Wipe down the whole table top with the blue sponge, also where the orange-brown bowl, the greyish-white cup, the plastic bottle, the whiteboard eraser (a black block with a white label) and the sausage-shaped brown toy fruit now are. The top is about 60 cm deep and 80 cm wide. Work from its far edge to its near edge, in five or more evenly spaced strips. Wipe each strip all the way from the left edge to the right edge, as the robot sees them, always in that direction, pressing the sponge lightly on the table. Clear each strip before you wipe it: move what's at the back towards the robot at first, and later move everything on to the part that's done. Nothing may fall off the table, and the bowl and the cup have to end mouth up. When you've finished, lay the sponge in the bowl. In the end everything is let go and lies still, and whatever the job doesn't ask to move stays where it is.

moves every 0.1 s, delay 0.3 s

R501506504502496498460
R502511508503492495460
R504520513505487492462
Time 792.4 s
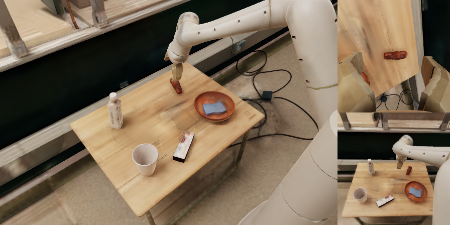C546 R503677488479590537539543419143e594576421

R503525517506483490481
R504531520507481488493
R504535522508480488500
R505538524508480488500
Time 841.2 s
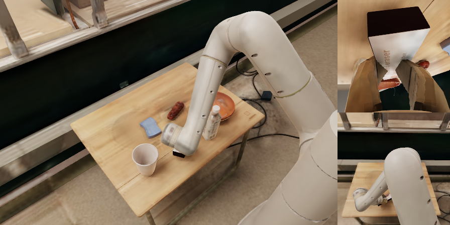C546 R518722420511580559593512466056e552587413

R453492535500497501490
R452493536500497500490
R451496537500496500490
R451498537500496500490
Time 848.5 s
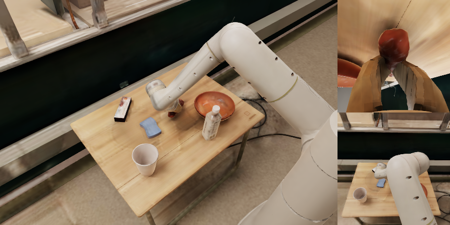C546 R510727475527580553590499456042e552600424

R502499500
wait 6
R501500512500498500490
R501500524500496500490
R504500542500494500490
R506502552500493500490
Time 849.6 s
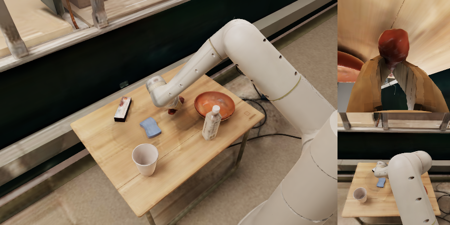C546 R510724476526580554591499458042e555598424

R509502559501493500490
R509503560501492500490
R509504561500492500490
R509504561500492500490
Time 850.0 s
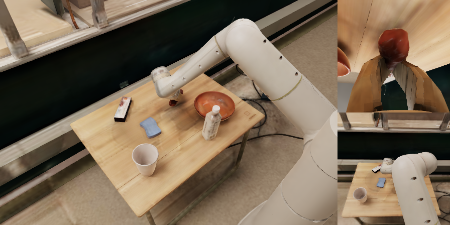C546 R510723493520581556594499467041e558600427

R510504560501493500490
R510505560501494500490
R509509553500494500490
R508513547500494500490
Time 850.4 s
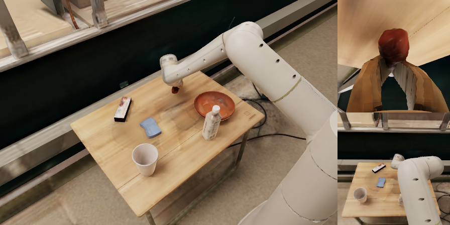C546 R512723517512580558598499481041e563607433

R507518530500496500490
R506522516500498500490
R502521505
R502518502
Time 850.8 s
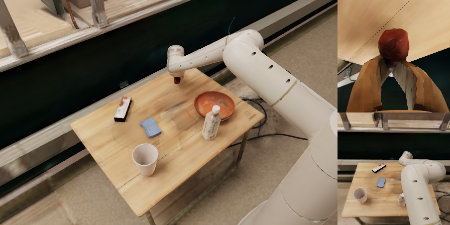C546 R514726538506580559600499491041e565618438

R501510501500500500533
R500504501500500500533
R499501501501500500527
R500501501501500500507
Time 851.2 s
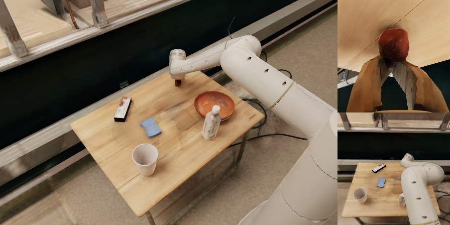C546 R515733540505581559600499493044e565624440

hold
hold
hold
hold
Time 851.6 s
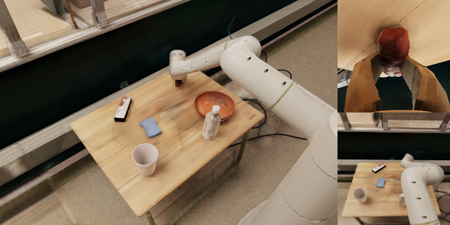C546 R516733540505580559600499493073e565624440

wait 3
R500488500
R500475500
R499466500
R500467499
R503475487496498497477
R505481477493496493477
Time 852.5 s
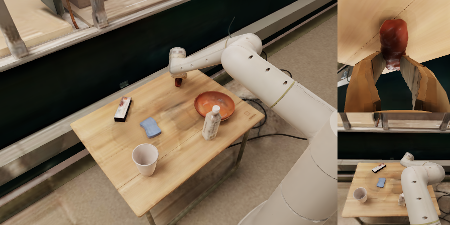C546 R515728540505580560600499493073e565621439

R508485460491495492488
R510487444491494491500
R509488438490492489500
R509488437488491488500
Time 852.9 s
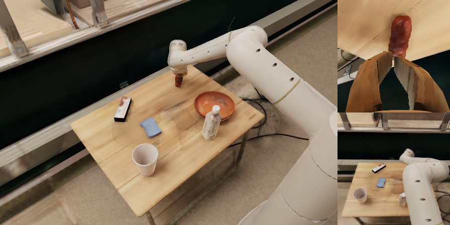C546 R519720530510585552599489498050e568610436

R509490436488492488500
R509490437488492488500
R509491436488491488500
R509491437488491488500
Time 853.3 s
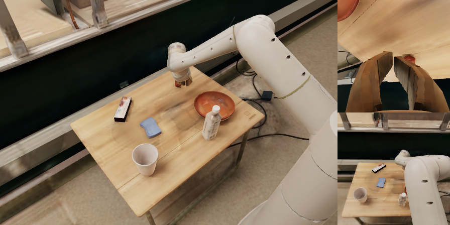C546 R525717504522589539595472512050e570598432

R509491440488492488500
R508492444489493489500
R505494457492494492500
R503495468494495494500
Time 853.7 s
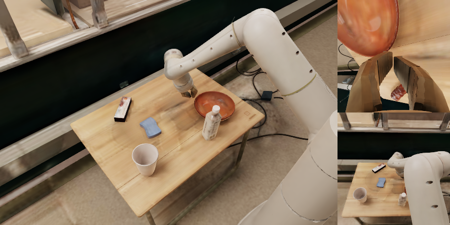C546 R531714478535590526586458529050e570591427

R502496483497497497500
R499498494
R499498499
R498499500
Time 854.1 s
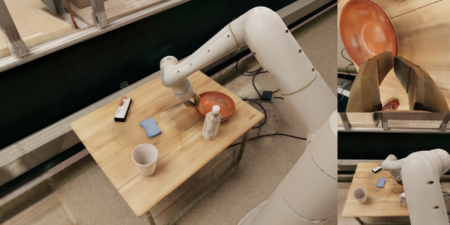C546 R533713464542588521579453539050e568589425

R498499500
R499499500
R499499500
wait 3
R506511503
R512524505
R518530505
R518529505
R515524505
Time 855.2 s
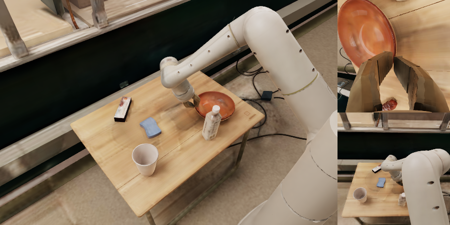C546 R533715465541589521580454539050e568589425

R514519504
R509511502500501499460
R506505501500501499460
R504502501500501499465
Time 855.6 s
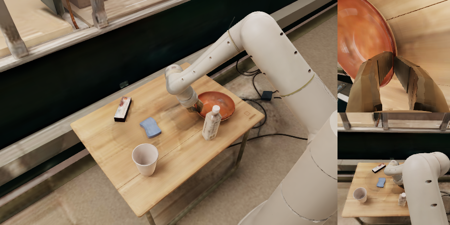C546 R538726467541589521579454540050e568594428

R504501501500501500484
R503501501500501500492
R503500501500500499492
R502500501500500499492
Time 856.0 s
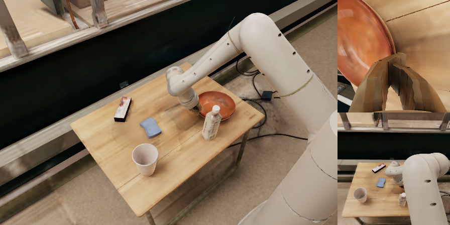C546 R539727467541589521580454539008e568595429

R501491500
R500483500
R499474501
R499470501
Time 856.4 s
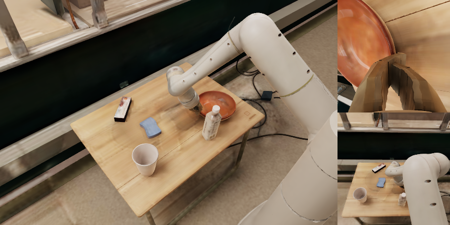C546 R540727467542588520579453539008e568595429

R499480501
R498492501
R499498500
hold
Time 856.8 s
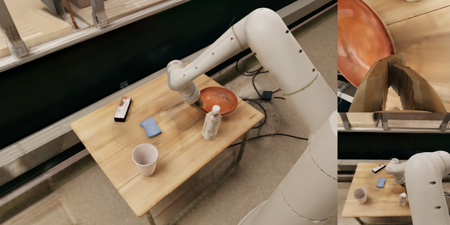C546 R540718467542588521579453539008e571590427

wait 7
R489493505500493500492
R477486509500487500492
R458481516501481501492
R449481520501476501492
R442486522501476501492
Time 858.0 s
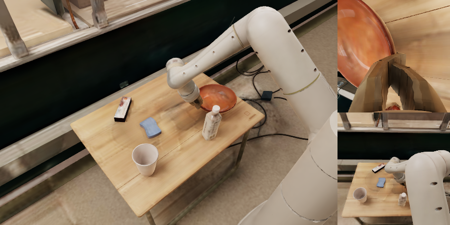C546 R537716468541588523576453545008e571589426

R439491522501477501492
R438499522500479501492
R439503522500480500492
R440509524501478500492
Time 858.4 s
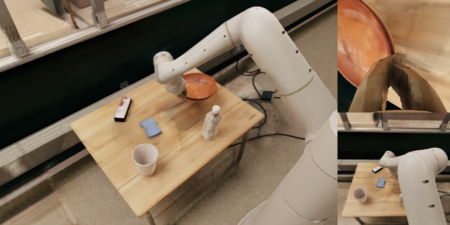C546 R517708477530589535557453568008e564590424

R440514523501476500492
R448523520501475500492
R455530517501474501492
R475534511500484500492
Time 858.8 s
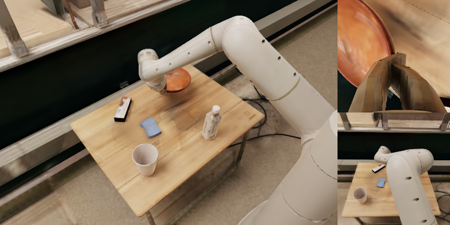C546 R492709487517589543531454583008e553598423

R489534507500495500492
R496527504
R497520501
R498509502501500500532
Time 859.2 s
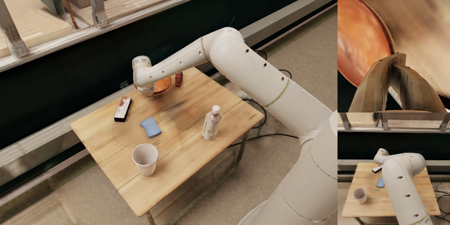C546 R477721492503589546507454589008e546607424

R498502503501500500532
R498502500500500500523
R498504499500499500505
R499504498
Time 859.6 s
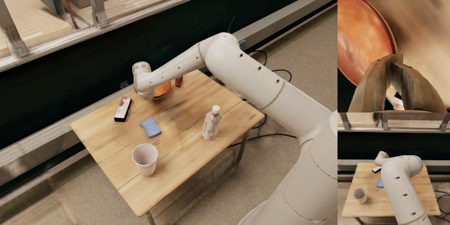C546 R476726493503588546506453588025e544612425

R499504498
R500504499
R500503499
hold
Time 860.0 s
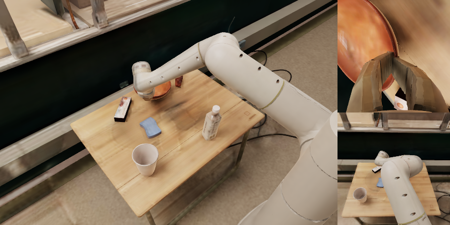C546 R476726493503588547506453588039e544612425

hold
hold
hold
R499488494
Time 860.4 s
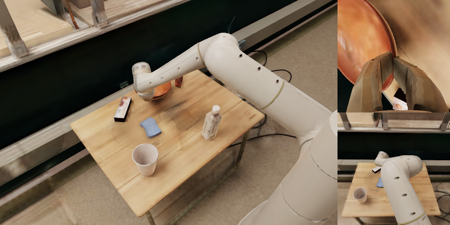C546 R476727493503588547505453588039e544612425

R499477488
R496464481500500502511
R496460475499501502511
R499462462495502506505
R502467451491502511500
R508471446489503514500
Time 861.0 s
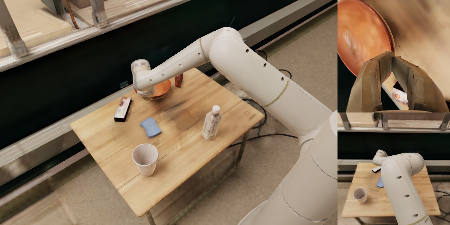C546 R476716486503589546506454588049e549602423

R511475444488504516500
R512480440488504515500
R513482439488504514500
R512485438489503512500
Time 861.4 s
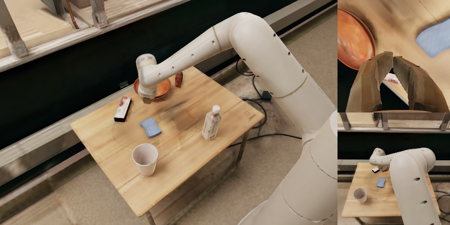C546 R477708466490593534516468593049e560590421

R513487438490503511500
R511489437490503512500
R511491437490503513500
R512492441491503512500
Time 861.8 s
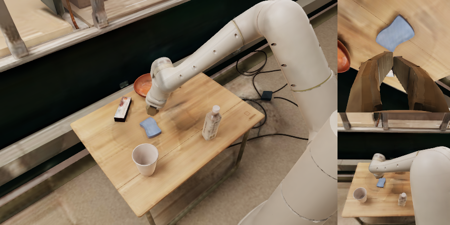C546 R482703439473595519526489596049e576580420

R512493445491502511500
R509494458493501509500
R507495469495501507500
R504497484497501503500
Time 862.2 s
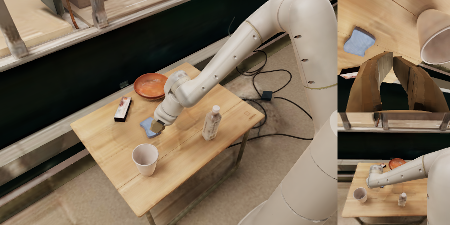C546 R486701412457590506532509594049e585574417

R502498496
R500498501
R500498501
R500498501
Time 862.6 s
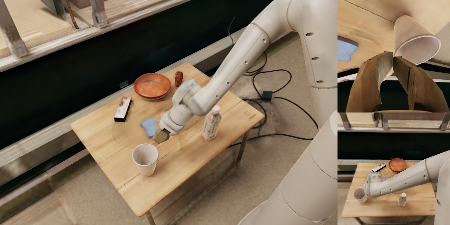C546 R488700401450587501532518593049e590573416

R500498501
hold
hold
hold
hold
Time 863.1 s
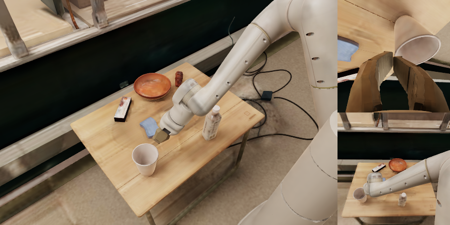C546 R488700402450587501532517593049e589573416

R493510500
R488520501
R487527499
R488526498
R491521498
R493518498
R496510500500500500460
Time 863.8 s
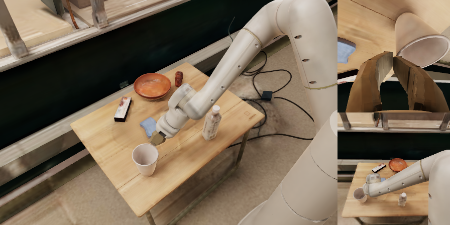C546 R483706402450586502532517593049e584578419

R499505499500500500460
R500502500500500500466
R500502499500500500485
R500502499500500500494
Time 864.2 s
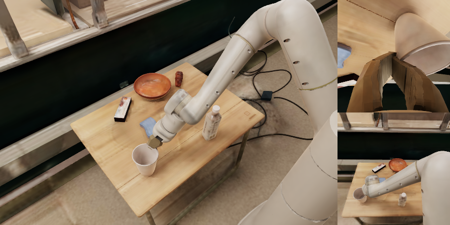C546 R481711402450586502532517593015e579582421

R501502499500500499494
R501502499500500499494
R500493499
R501485499
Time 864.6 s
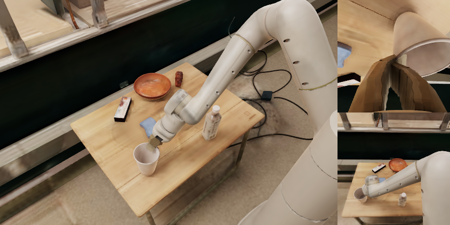C546 R481711402450586502532517593006e579582421

R499475501
R499470502
R498480502
R497490502
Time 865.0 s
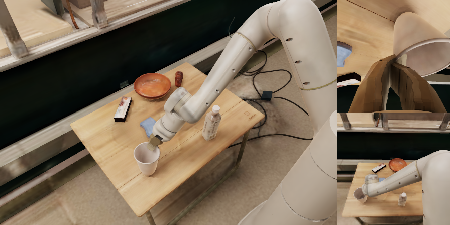C546 R481708401451587501532517593006e580580420

R498497501
R498497501
R498497501
R498497501
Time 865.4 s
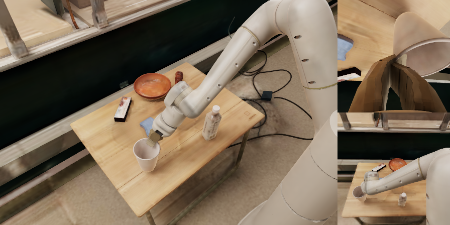C546 R481702402450587502532517593006e583576417

R499498500
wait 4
R491500509500503500494
R482501518500506500494
R471503528499510500494
R464504535499512500494
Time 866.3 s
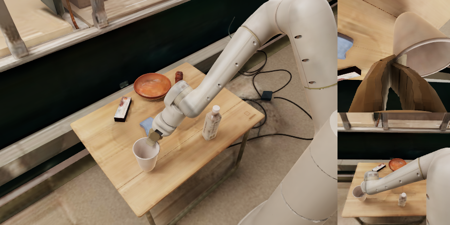C546 R479701403450586503534516593006e582576417

R460505539500513500494
R458506540500514499494
R457506539499514499494
R457505538499514500494
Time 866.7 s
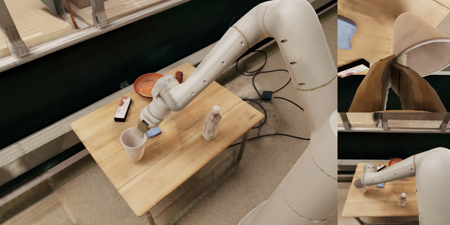C546 R467701416450586510546517587006e575580419

R458506540500514500494
R458507539500514499494
R457507539499513499494
R457508538500512500494
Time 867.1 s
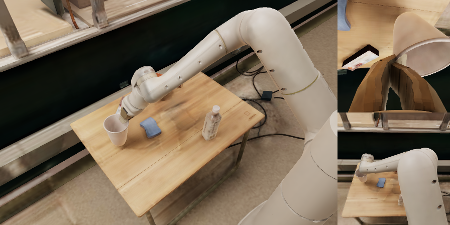C546 R449701433453586520564517575006e561588420

R462512536500512500494
R466516530500511499494
R479521519500507499494
R489526508500504499494
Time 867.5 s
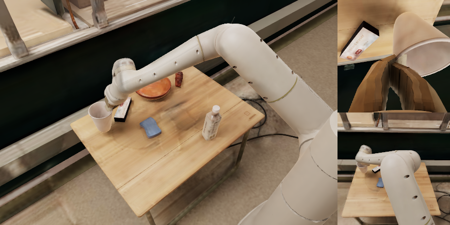C546 R432701450458586529577518561006e546599418

R497523504
R500520500
R501511500500500500531
R501506500500500499531
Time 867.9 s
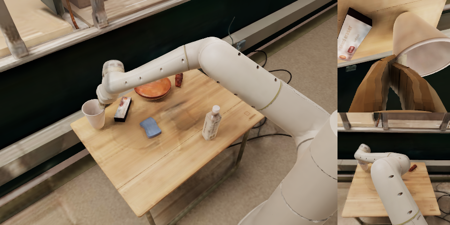C546 R424708458461586532583517553006e536609417

R502503501500500499521
R501503500
R501503500
R501503500
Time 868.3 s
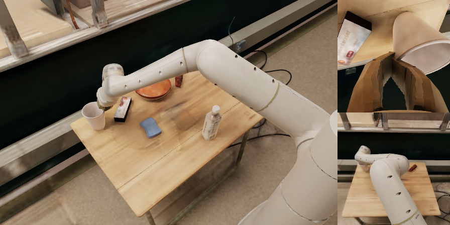C546 R423711458461586533583517553035e534611417

R501502501
R501501501
hold
hold
